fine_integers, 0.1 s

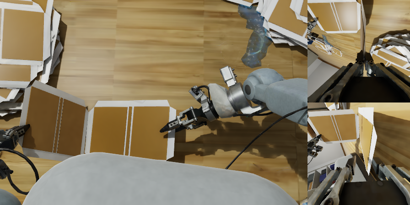R 241 -6 121, -46 78 -42, 4 -45 -89, 39. L 185 344 253, 52 -30 -80, -6 92 -38, 3. Camera 101 11 1200, 20 3 -98, 14 -99 0
24100,-559,12071,-20025,-3418,4629,3930,18534,34352,25289,-2210,25670,-4847,290

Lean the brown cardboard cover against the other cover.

24163,220,13263,-19894,-3604,5082,3958,18513,34377,25281,-2213,25684,-4828,0
